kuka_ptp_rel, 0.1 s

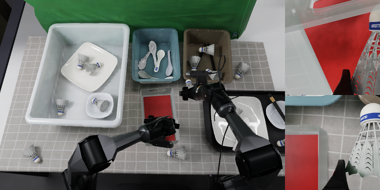R joints 17 94 -67 5 44 11, 366 -170 118, 36 17 -92, 9 -99 -15, 62. L joints -64 114 -85 22 61 115, 249 -34 61, 32 6 -95, 13 99 11, 60. Camera -16 -5 1016, 38 5 -92, 2 -100 -4

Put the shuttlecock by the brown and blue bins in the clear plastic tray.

R: PTP_REL {A1 -0.10, A2 0.23, A3 -2.37, A4 -0.76, A5 2.24, A6 0.00}
R: GRIP(58.9)
L: GRIP(78.5)
